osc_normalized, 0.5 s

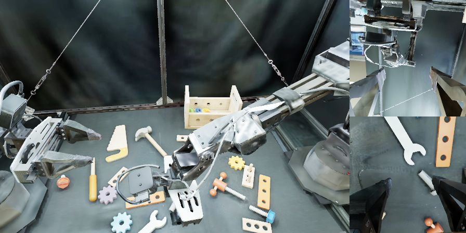R -80 19 72, 0 27 -96, 99 13 3, 61. L -17 177 238, -6 -100 -5, 100 -6 -8, 61. Camera -316 40 551, 77 -9 -63, -12 -99 0

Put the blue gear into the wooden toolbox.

[0.030, 0.382, -0.048, -0.036, 0.009, 0.113, -1.00, 0.001, 0.083, 0.315, -0.250, 0.017, 0.006, -1.00]
